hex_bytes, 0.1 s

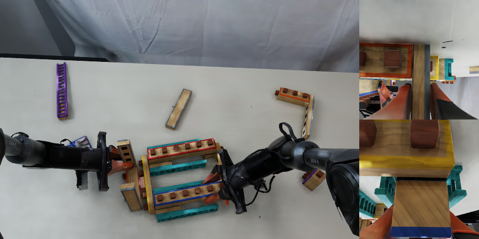R 79 708 249, -69 71 -14, 19 0 -98, 31. L -141 707 330, 85 50 15, -18 1 98, 15. Camera 758, 0 83 55, 100 0 0

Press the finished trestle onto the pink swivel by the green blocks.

7ED80B807800800800FFF7F87FC8018147F77F2FFF
